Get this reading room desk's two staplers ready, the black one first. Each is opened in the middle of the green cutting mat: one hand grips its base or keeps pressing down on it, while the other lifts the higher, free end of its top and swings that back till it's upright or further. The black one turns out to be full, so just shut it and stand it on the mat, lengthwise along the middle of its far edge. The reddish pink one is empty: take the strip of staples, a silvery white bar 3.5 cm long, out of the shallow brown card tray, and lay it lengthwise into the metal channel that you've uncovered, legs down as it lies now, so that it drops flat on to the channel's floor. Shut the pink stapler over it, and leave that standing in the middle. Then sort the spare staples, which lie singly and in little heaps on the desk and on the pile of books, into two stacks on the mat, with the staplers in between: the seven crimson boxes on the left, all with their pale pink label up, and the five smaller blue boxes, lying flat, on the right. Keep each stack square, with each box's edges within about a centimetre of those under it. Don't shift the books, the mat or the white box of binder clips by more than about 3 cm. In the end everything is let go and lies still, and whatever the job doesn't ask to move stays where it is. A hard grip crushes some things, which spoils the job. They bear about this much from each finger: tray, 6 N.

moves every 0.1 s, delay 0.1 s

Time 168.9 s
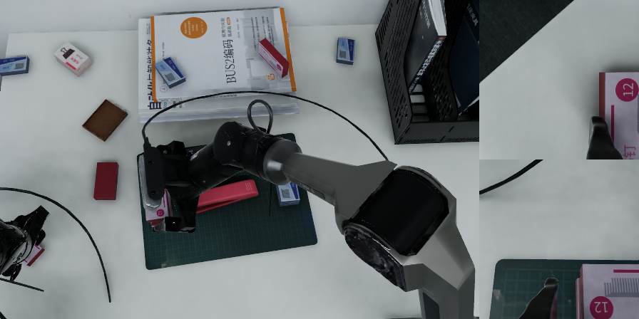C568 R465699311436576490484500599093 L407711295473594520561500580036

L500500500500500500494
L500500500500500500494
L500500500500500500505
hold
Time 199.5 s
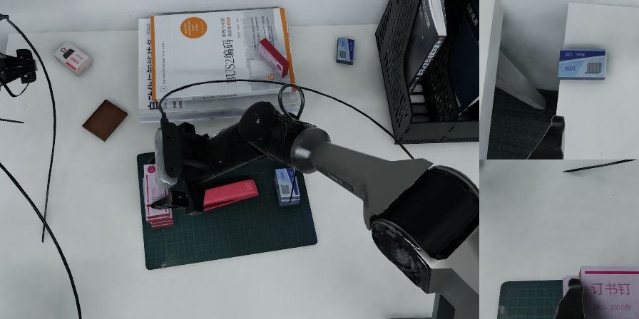C568 R467687314425565489487501599068 L395688370482581556598509518079

L491513510494502496500
L492511510496502496500
L492510509496502496500
L494510507497502497500
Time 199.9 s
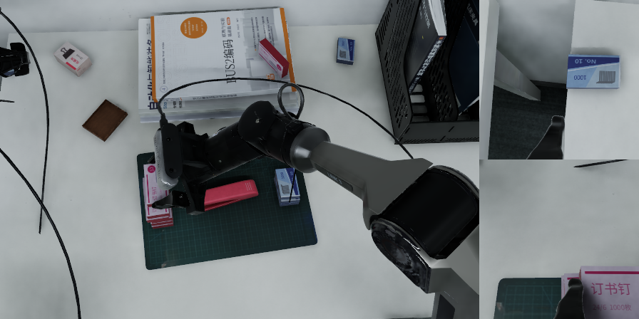C568 R467687314425565489486500599068 L392692374487585551598506517079

L496508506497502497500
L497507505498502497500
L496507505498502497500
L496507505499502497500
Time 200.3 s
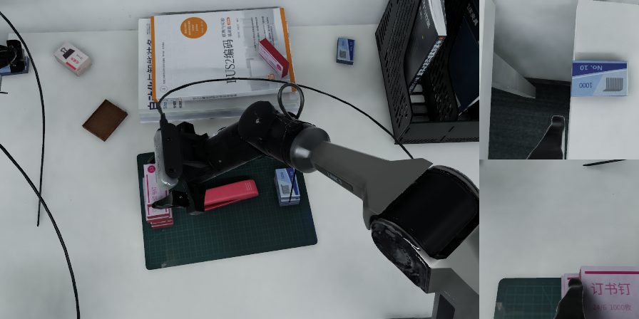C568 R467687314425565489486500599068 L390694376490586550599502515079

L496507505499502497500
L498505503
L500503501
L501502500
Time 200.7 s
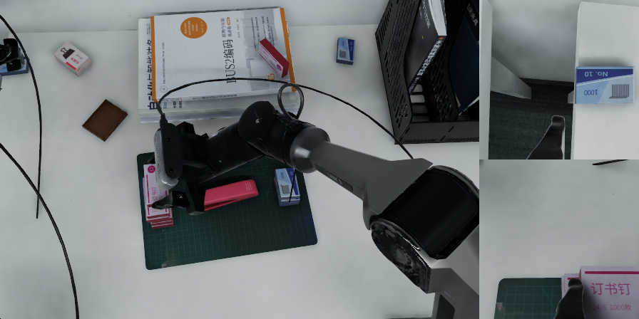C568 R467687314425565489486500599068 L388695378494587549599500513079

L501502500
L501502499
L501502499
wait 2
R496505496 L500509504
R493510491500499501500 L499516508
R494514492 L498524514500499500500
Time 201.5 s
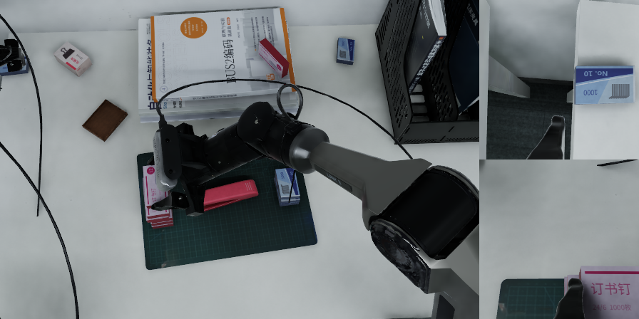C568 R466687313425565488485500599068 L388697378494587548599499513079

R497517495 L497527519
R500514499 L497524520
R501510501 L497521518
R501507502 L499515515
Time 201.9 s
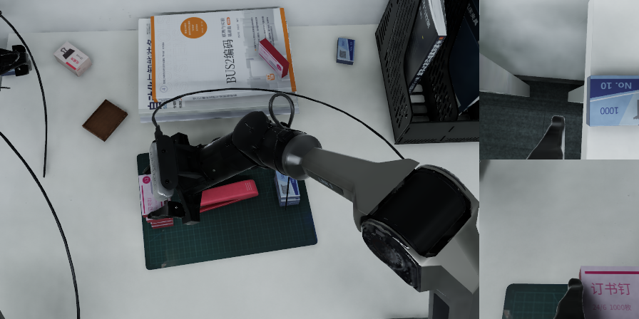C568 R465690311424564487483501599068 L387707382494588547599499513079

R502507501 L500510514
R502506501 L501503510
R502505501 L502499508
R502505501 L502497506
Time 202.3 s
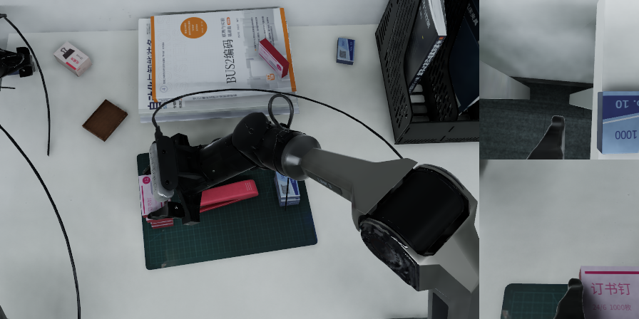C568 R464691311424564487483500599068 L386712384494588547599499513079

R502505501 L502496505
R502504501500501499527 L502496505502499501494
R501503501500500499527 L502497505502499501494
R501502500500500499516 L501497504501500501489
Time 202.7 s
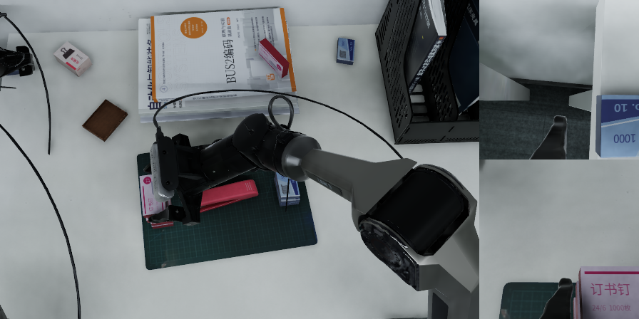C568 R465692311424564488484500599092 L387712385494588548599499515074

R501502500 L500498502501500501489
L499499500500500501489
L499500499500500501489
L500500499500500500489
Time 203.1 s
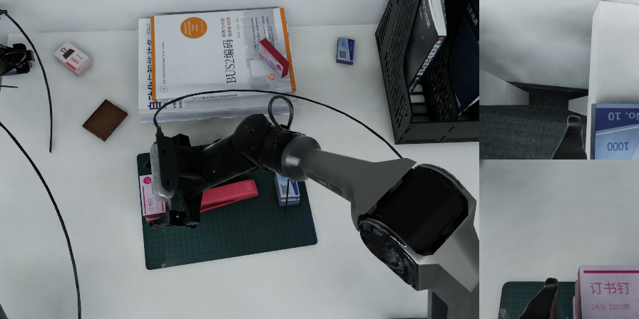C568 R465692311425564488484500599094 L387711386493587549599499515060

L500501499500500500489
L500501498499500500489
L500501498499501500489
L500501499500500500494
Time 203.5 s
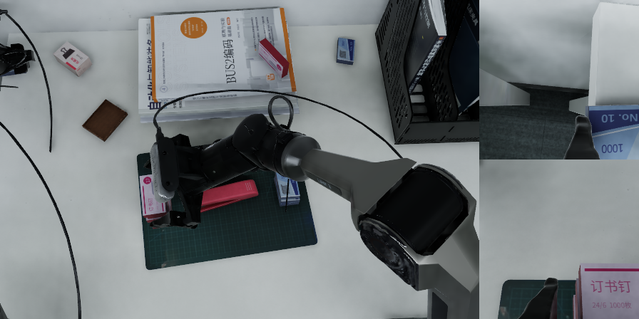C568 R465692311425565488484500599094 L386711386493587549599500514053

L500500499500500500494
L500501499499500500494
L500501499499500500505
hold
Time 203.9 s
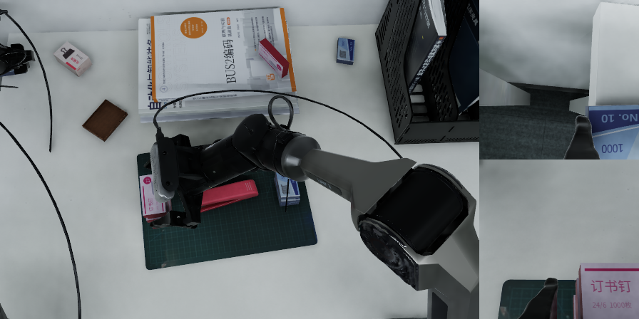C568 R465692311425565488484500599094 L386711386493587549599500514053

hold
R508493501
R517486502
R529481500498502499500
R537477499497505497500
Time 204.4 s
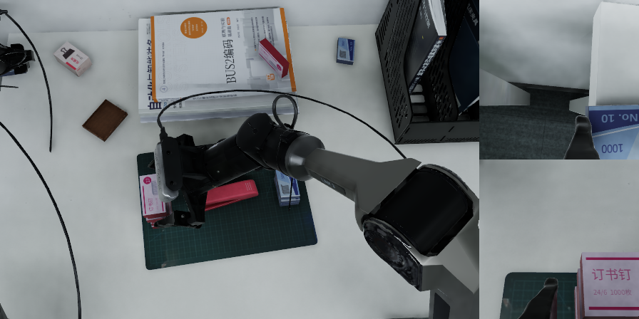C568 R468692311426566488484501599094 L386711386493587549599500515053

R534479498497505497500
R536484496495508495495
R540488494493511493495
R538490493493511493500
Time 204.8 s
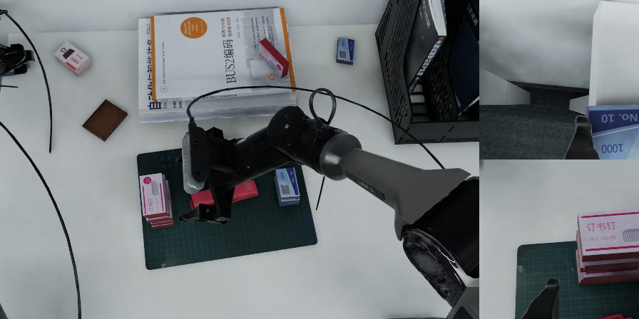C568 R480686312429569491493505600091 L386711386493587548599500515053

R539490493494512493500 L500492500
R541490493494513493500 L501484499
R538491494495513493500 L501480500
R539492494495514493494 L511472500502503500500
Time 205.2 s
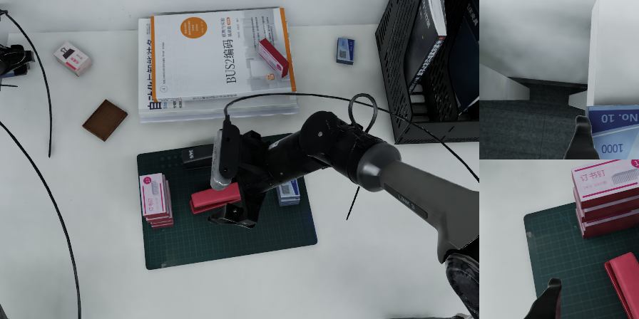C568 R493684310434575496508512599089 L387710385494588546599499514053

R541492493496516493494 L520464500504506501500
R536492494497514494495 L523465501504506501500
R535492495498515495494 L531471498504508501500
R537492496499516495500 L536476495503509500500
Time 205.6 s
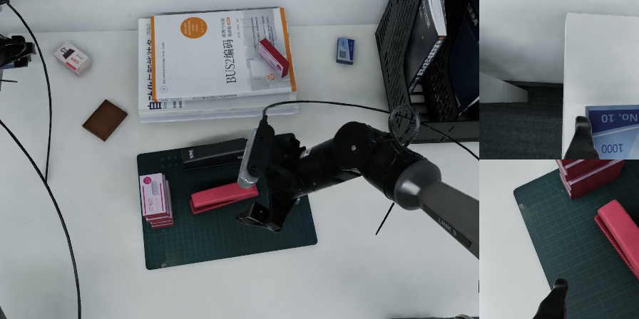C568 R505682309441580503526516595082 L392701384495588548600500509053

R535493496499515496500 L535480494502509500500
R535493497500516496500 L537480494503510500500
R536493496500517496500 L539479493503510500500
R533494496500516496500 L537481493503509499500
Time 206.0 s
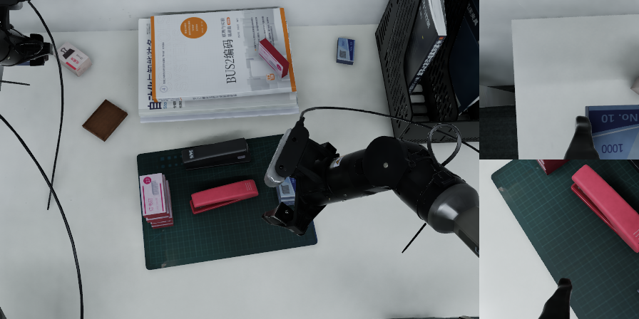C568 R518680307447584513545515588079 L405696382501588548600501496053

R533494496501516497494 L538481493503510499500
R533494496502517497494 L540481491503510499500
R531494496502515497500 L537483491503510499500
R531494497502516498500 L538483490503510499500
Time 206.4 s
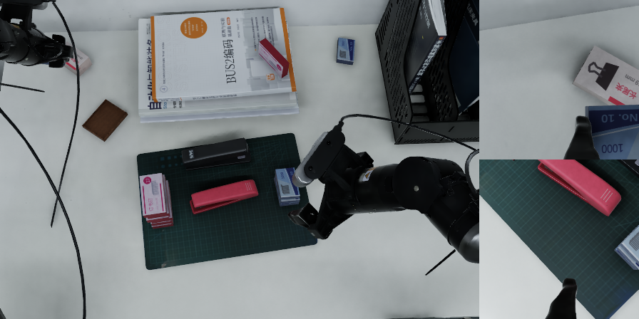C568 R528679306453586521559513580074 L416691379505587549599501486053

R532494498503517498500 L540484489503511500500
R529494497503516498500 L537485489503510500500
R529494497503517498500 L539486488503511499500
R530494497504517498500 L540486487503511499500
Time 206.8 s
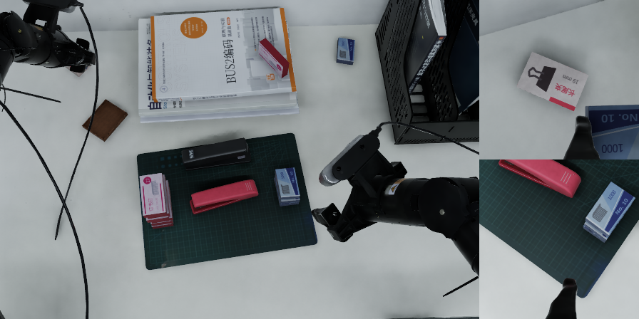C568 R539677305461586533574508566074 L429687375512587549596502473053

R528495497504516499500 L537487488502510499500
R528495497504516499500 L538487487502511499500
R528494497505517499500 L539487486503511499500
R526494498505516499500 L537489486503511499500
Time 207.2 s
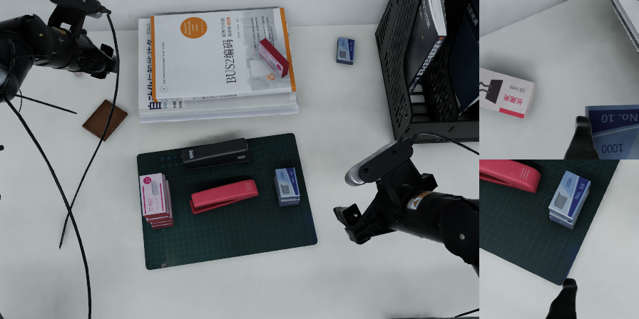C568 R548676304469585542586505552074 L441684371518586547592503460053

R527494498505517499500 L538490485502511498500
R528494498505517499500 L539490484502512498500
R526494498505516499500 L536491484502511498500
R526495498505516499500 L538492482502511499500
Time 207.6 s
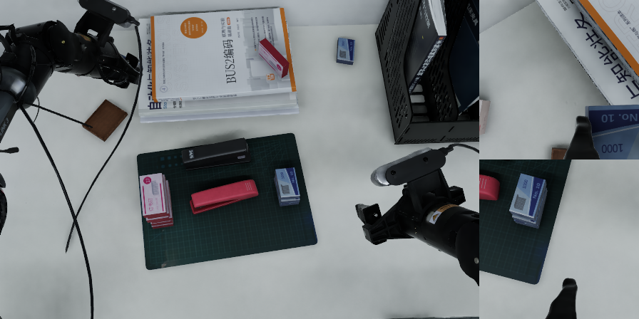C568 R556674304479584551594503535074 L454683366524586545586503448053

R526495498505517499500 L539494481502512499500
R524495498505516499500 L537494482502511499500
R521494499505514500500 L537495481502512498500
R518494499505512500500 L537495480502512498500
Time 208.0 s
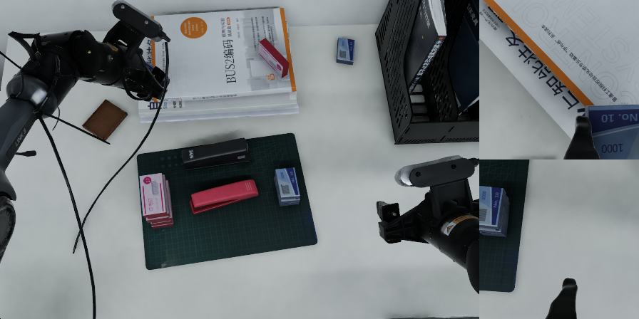C568 R563674303488582556598501520074 L464682361529586542579503438053

R515495500505509499500 L535496481502511498500
R509496500504506499500 L536497481502511498500
R505496501503503499500 L537498479501512498500
R503496502503501500500 L534498481501511498500
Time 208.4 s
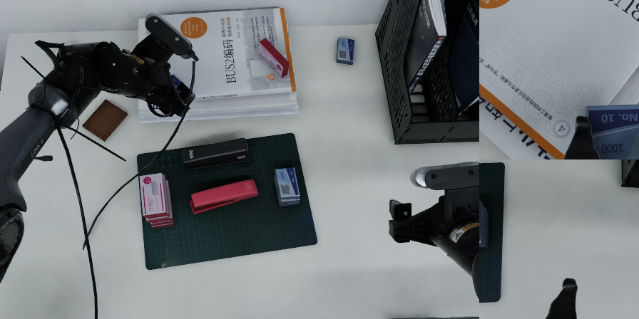C568 R567673302494580559599500510074 L476683355535586537569503428053

R502496502 L535499479501511499500
R501496502 L536501477501512499500
R499496502 L533502478500511499500
R500497502 L533504477500512499500
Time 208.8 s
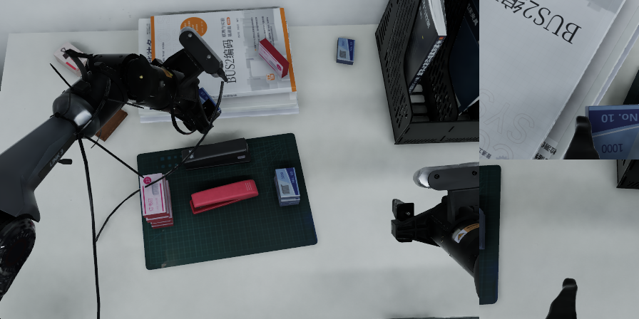C568 R568673302494580560600500510074 L487683348540586533558504419053

R500498502 L534507476499512499500
L532508477499511499500
L533511475499511499500
L534511475499512499500
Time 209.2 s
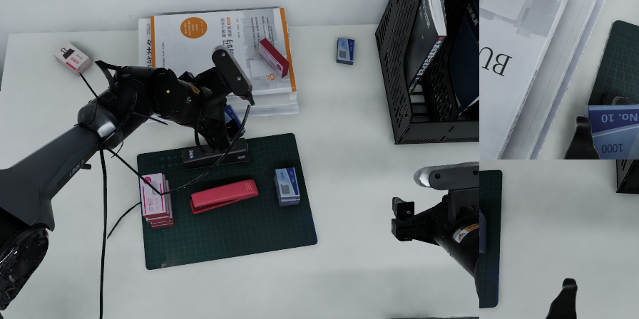C568 R568672303494579561599500510074 L498685341544586526546503411053

L531511477499511499500
L531512476499511499500
L530511477499511499500
L529510479499510499500
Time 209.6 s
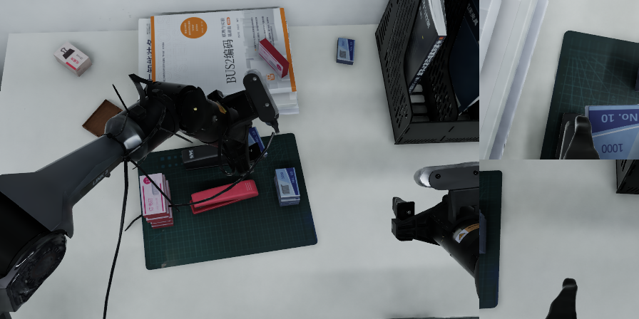C568 R568672303494579561599500510074 L507689332546587518533502406053

L521505488500506498500
L517504490500505498500
L516504492500504498500
L516504492500504498500
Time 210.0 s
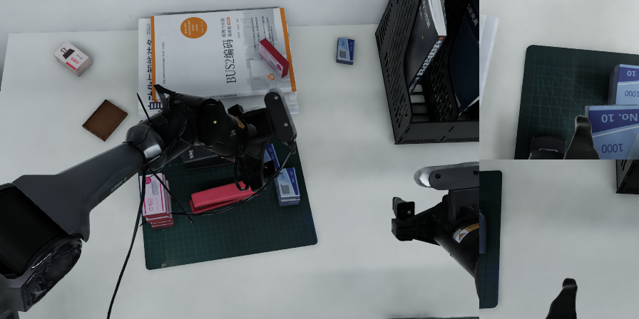C568 R568672303494579561599500510074 L513692327547588513525501403053

L515503493500504498500
L513502495500503498500
L510500497
L510500497
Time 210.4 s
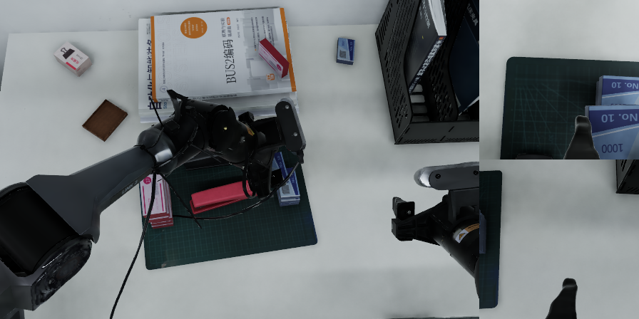C568 R568672303494579561599500510074 L517694324547588510520500402053

L510500496500501498500
L511501496500502498500
L511501496
L509500498
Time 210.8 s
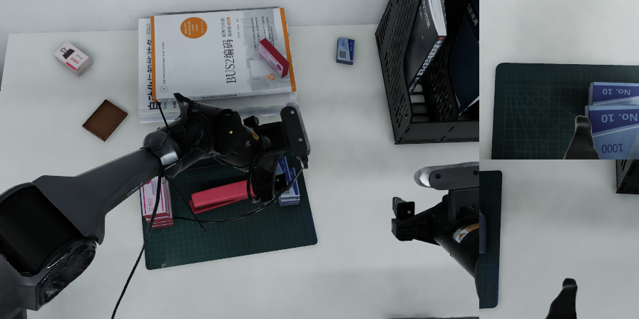C568 R568672303494579561599500510074 L519695323547588508518500402053

L507499500
L505498502
L505497502
L505497502
L505497502
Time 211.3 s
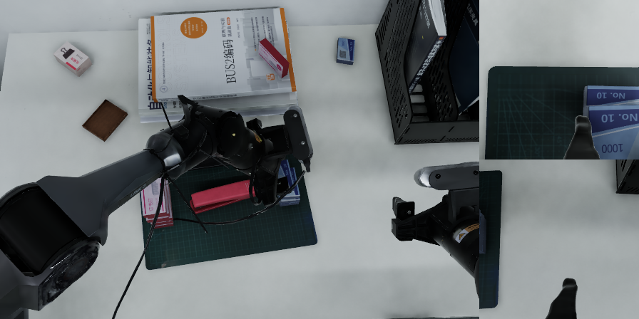C568 R568672303494579561599500510074 L519696322547588508517499402053

L504497502
L503498502
L502499502
hold
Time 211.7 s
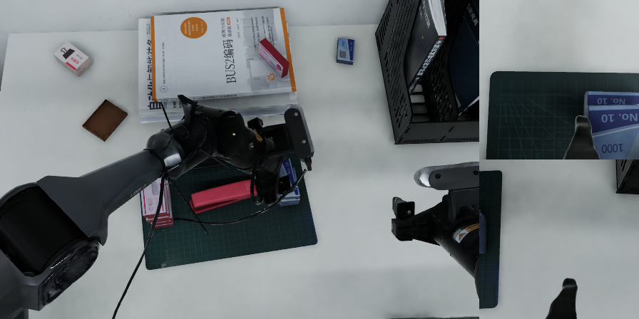C568 R568672303494579561599500510074 L520695322548587509518500402053

hold
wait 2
L504505497500502501500
L509509495
L507512495
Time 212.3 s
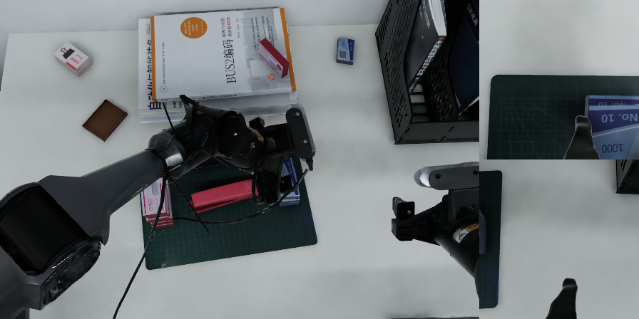C568 R568672303494579561599500510074 L522696322548587508517500401053

L504512497
L500509500
L498507500
L497506499
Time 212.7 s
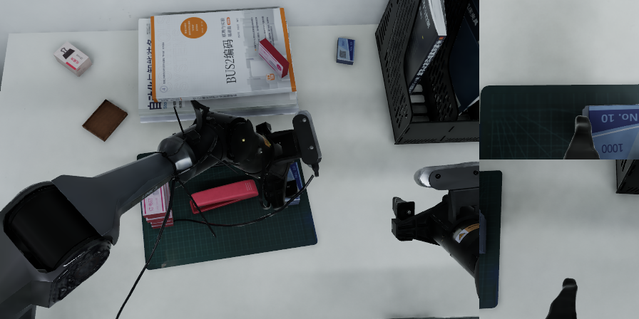C568 R568672303494579561599500510074 L523699322549587509516501401053

L497506498
L496506498
L496505497
L496505497
L496505497
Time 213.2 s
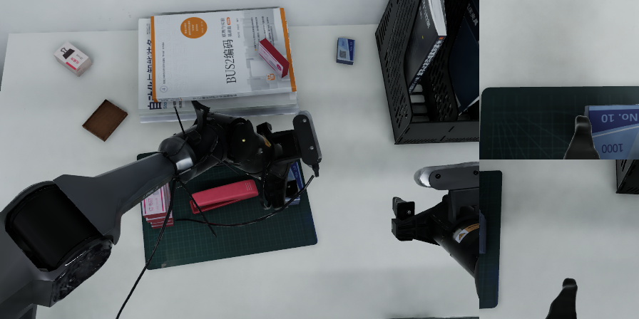C568 R568672303494579561599500510074 L523699322549587509516501401053

L497503498499500500528
L498502499499500500528
L499500500499500500516
hold
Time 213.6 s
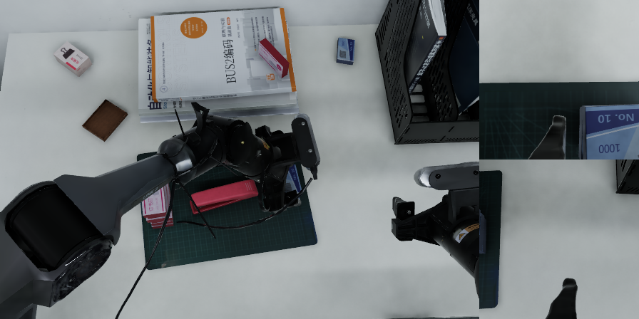C568 R568672303494579561599500510074 L523700321548587508516500401079

hold
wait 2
L495491499
L490482498
L484474505500499497500
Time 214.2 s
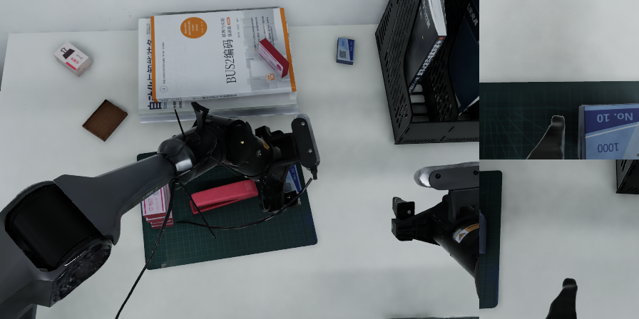C568 R568672303494579561599500510074 L522699321549587507515499401079

L480469512500496495500
L481476522500493492505
L485483528500491489505
L488487532501490487505
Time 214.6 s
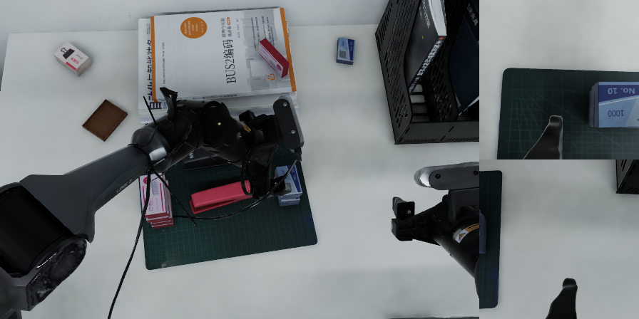C568 R568672303494579561599500510074 L517692325553584509521497402083

L490488535502490487500
L490487536503489487500
L490488536504489487500
L490490536504488488506
